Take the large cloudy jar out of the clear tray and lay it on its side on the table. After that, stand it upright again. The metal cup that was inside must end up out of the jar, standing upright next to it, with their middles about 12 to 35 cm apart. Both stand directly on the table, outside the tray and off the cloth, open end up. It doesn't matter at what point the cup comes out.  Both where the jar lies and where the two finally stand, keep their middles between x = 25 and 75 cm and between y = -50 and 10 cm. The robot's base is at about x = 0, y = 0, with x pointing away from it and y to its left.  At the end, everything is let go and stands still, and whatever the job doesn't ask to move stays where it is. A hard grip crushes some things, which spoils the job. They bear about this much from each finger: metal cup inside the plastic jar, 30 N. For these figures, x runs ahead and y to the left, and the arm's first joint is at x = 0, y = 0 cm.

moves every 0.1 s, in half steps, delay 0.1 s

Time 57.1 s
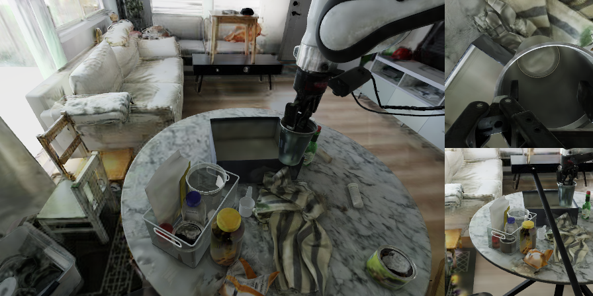C538 R555586374502600499427500432060e620487279

R649550544506528502500
R645558544506526502500
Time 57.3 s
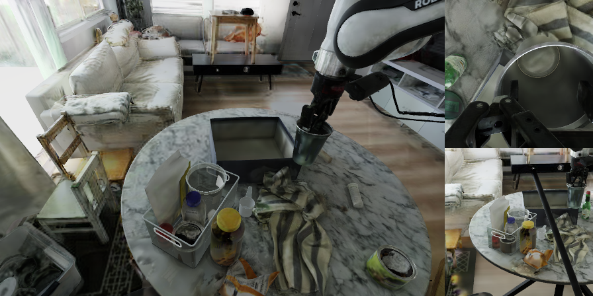C538 R568589378501600499422500438060e623485278

R639568546506526502500
R635574545506526504500
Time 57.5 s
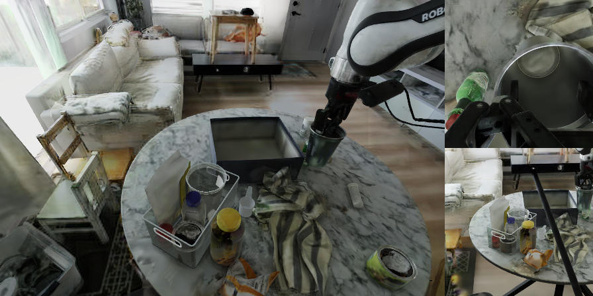C538 R580594381502600499417501444060e626485279

R611596541504522502500
R587618539504516502500
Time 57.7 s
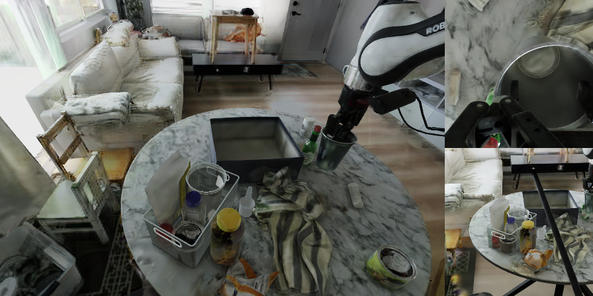C538 R591600383501600499414501450060e628485280

R546624532504510502500
R514624527504504502500
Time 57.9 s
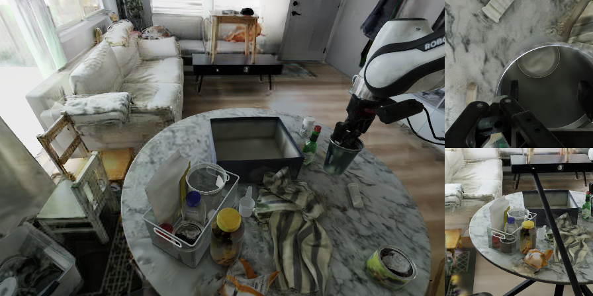C538 R599607384501600499411500454060e628486282

R494596524
R488570523
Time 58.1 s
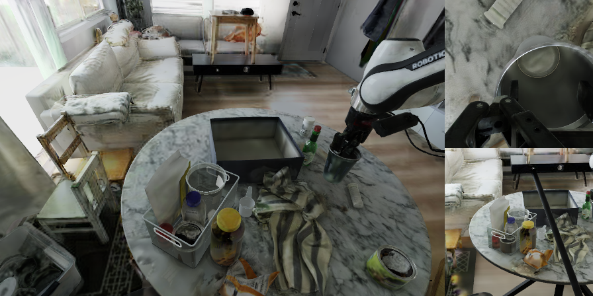C538 R601617384501600499411500455060e627489287

R488548523506498502500
R488536521506498502500
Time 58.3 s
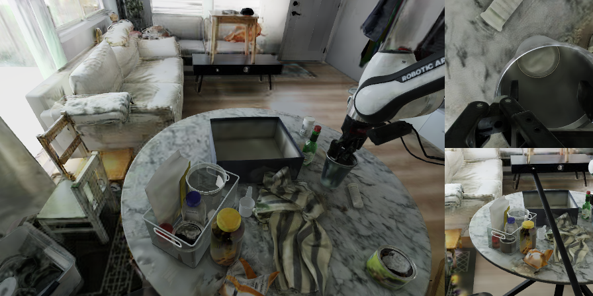C538 R601622385501600498411500455060e627490290

R488522519506498502500
R490514519
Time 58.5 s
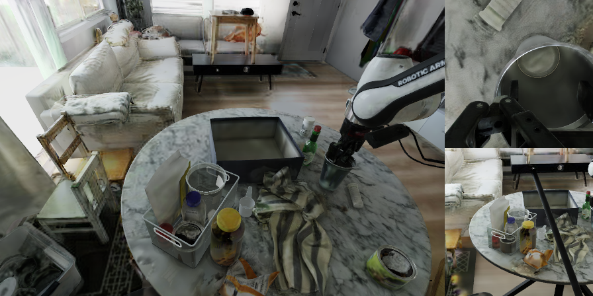C538 R601624385501600499411500455060e626491291

R490508519
R490506519
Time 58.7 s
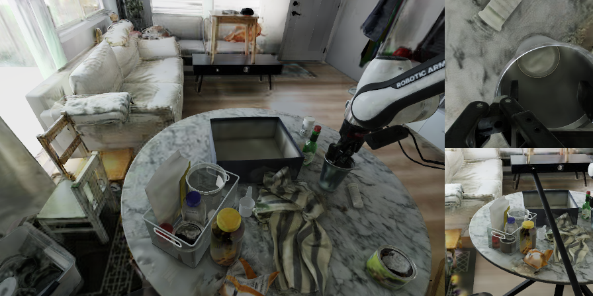C538 R601625385501600499411500455060e626491291

R490506519506498500484
R491506517504498500484
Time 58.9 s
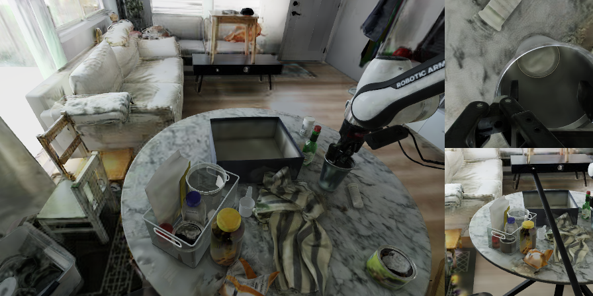C538 R601625385501600499411500455060e626491291

R491506515504498500486
R493506511
